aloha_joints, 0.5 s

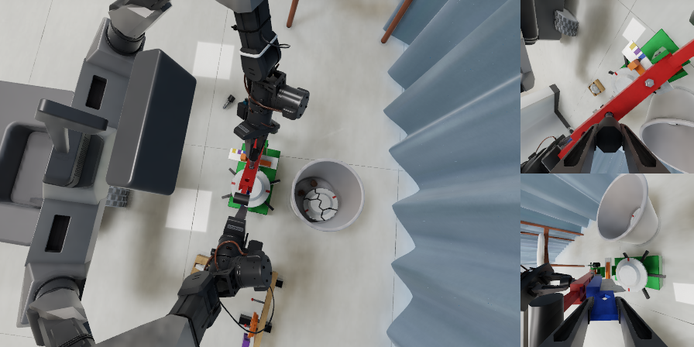R joints 26 99 -50 -14 27 30, 318 -86 397, 8 74 -67, -6 -67 -74, 28. L joints -28 102 -66 7 -24 -161, 324 75 395, -5 -67 -74, 68 52 -52, 26. Camera 365 -89 1080, -2 16 -99, 99 15 0
[-0.485, 1.785, -1.147, 0.125, -0.417, -2.805, 0.27, 0.452, 1.730, -0.875, -0.238, 0.478, 0.525, 0.29]

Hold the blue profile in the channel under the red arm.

[-0.485, 1.785, -1.147, 0.125, -0.417, -2.805, 0.00, 0.491, 1.739, -0.897, -0.239, 0.447, 0.545, 0.00]
